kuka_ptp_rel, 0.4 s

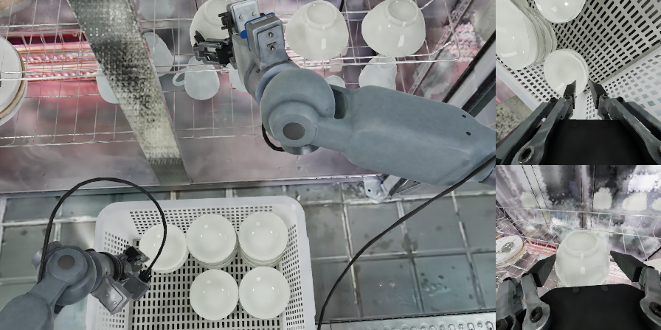R joints 10 58 -48 105 98 -20 59, 650 21 540, 85 26 -45, 29 -96 0, 101. L joints 65 -35 3 -101 53 -17 47, 340 254 111, 23 -25 -94, -62 71 -34, 25. Camera 112 37 1193, 38 -4 -92, -11 -99 0

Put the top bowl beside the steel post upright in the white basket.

R: PTP_REL {A1 0.58, A2 0.32, A3 0.33, A4 0.13, A5 0.55, A6 -0.19, A7 0.89}
R: GRIP(56.6)
L: PTP_REL {A1 3.43, A2 4.55, A3 -3.38, A4 -4.32, A5 -4.29, A6 0.30, A7 -3.32}
L: GRIP(38.3)
